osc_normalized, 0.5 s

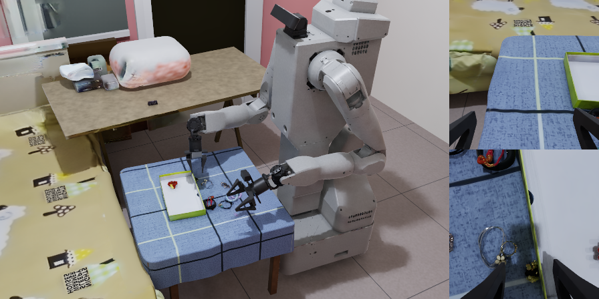R 499 -60 77, 9 41 -91, 98 -22 -1, 43. L 440 253 135, 93 2 -38, 2 -100 0, 89. Camera 916 1507 1299, -27 -78 -56, -94 33 0

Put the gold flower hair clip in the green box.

[-0.340, 0.109, -0.154, 0.025, -0.006, 0.074, 0.48, 0.000, 0.000, 0.000, 0.000, 0.000, 0.000, -0.98]
